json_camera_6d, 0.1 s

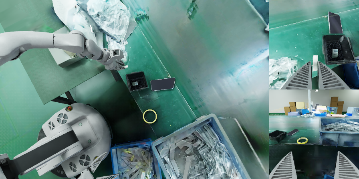R -127 407 1026, 79 -41 45, 51 85 -12, 119. L -73 -144 1172, 45 14 88, 15 96 -23, 16. Camera 1247, 1 -15 -99
{"right": {"position": [-0.127, 0.407, 1.026], "rotation": [0.332, -0.325, -0.886, 0.508, 0.853, -0.122], "gripper": 0.119}, "left": {"position": [-0.073, -0.144, 1.172], "rotation": [0.883, -0.233, -0.408, 0.149, 0.962, -0.229], "gripper": 0.016}}

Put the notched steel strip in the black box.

{"right": {"position": [-0.127, 0.407, 1.026], "rotation": [0.332, -0.325, -0.886, 0.508, 0.853, -0.122], "gripper": 0.119}, "left": {"position": [-0.051, -0.118, 1.167], "rotation": [0.881, -0.126, -0.456, 0.028, 0.976, -0.217], "gripper": 0.012}}
